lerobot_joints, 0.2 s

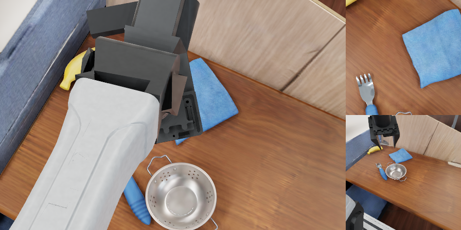R joints 13 85 72 -52 -8 -26, 306 78 144, 37 23 -90, 64 -77 6, 55. Camera 45 -93 779, 41 23 -88, 49 -87 0
{"j1.pos": 13.4, "j2.pos": 85.3, "j3.pos": 71.8, "j4.pos": -52.1, "j5.pos": -8.1, "j6.pos": -25.6, "grip.pos": 75}

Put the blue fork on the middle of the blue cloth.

{"j1.pos": 18.5, "j2.pos": 92.0, "j3.pos": 68.6, "j4.pos": -54.6, "j5.pos": -7.3, "j6.pos": -32.9, "grip.pos": 76}
